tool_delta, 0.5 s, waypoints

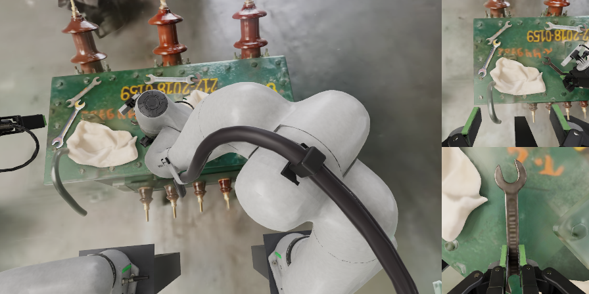R -222 902 354, -20 97 15, 62 0 78, 17. L -439 568 253, -3 87 49, 99 -3 11, 91. Camera 966, 0 95 33, 100 0 0

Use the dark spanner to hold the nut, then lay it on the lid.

R404519432499502500483 L494528515495499508500
